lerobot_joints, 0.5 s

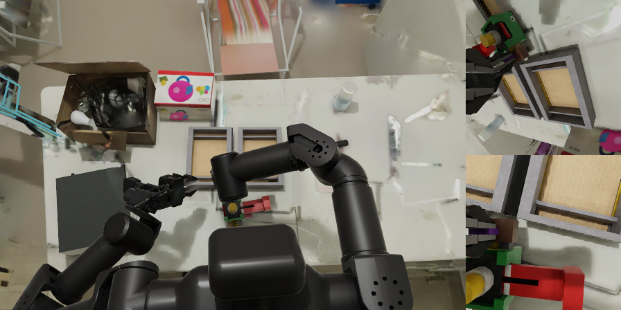R joints -84 0 114 -89 119 -64 -17, 336 43 89, -2 1 -100, -98 -21 1, 8. L joints 16 56 -12 -144 156 -27 53, 327 152 225, 38 -54 -75, 86 -11 51, 19. Camera 36 23 1308, 33 0 -94, -3 -100 -1
{"right_j1.pos": -83.9, "right_j2.pos": 0.0, "right_j3.pos": 114.4, "right_j4.pos": -89.2, "right_j5.pos": 119.0, "right_j6.pos": -63.5, "right_j7.pos": -17.2, "right_grip.pos": 8, "left_j1.pos": 16.3, "left_j2.pos": 56.3, "left_j3.pos": -12.3, "left_j4.pos": -144.3, "left_j5.pos": 156.4, "left_j6.pos": -26.7, "left_j7.pos": 52.7, "left_grip.pos": 18}

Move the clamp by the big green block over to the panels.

{"right_j1.pos": -83.9, "right_j2.pos": 0.0, "right_j3.pos": 114.4, "right_j4.pos": -89.3, "right_j5.pos": 119.0, "right_j6.pos": -63.5, "right_j7.pos": -17.1, "right_grip.pos": 21, "left_j1.pos": 16.3, "left_j2.pos": 56.3, "left_j3.pos": -12.3, "left_j4.pos": -144.3, "left_j5.pos": 156.4, "left_j6.pos": -26.7, "left_j7.pos": 52.7, "left_grip.pos": 19}
